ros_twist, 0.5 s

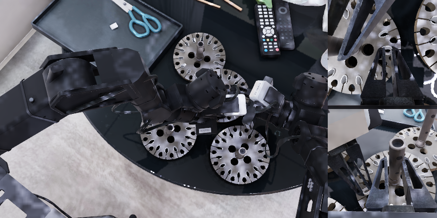R 477 32 85, -7 97 -25, 97 12 21, 17. L 440 20 43, 54 -39 -75, -76 -61 -23, 8. Camera 142 -25 777, 29 21 -93, 58 -82 0

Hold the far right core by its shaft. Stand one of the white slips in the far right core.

right_twist: {linear: {x: 0.000, y: 0.000, z: 0.000}, angular: {x: 0.00, y: 0.00, z: 0.00}}
right_gripper: {position: 0.006}
left_twist: {linear: {x: 0.003, y: 0.000, z: -0.009}, angular: {x: 0.00, y: 0.00, z: 0.00}}
left_gripper: {position: 0.002}
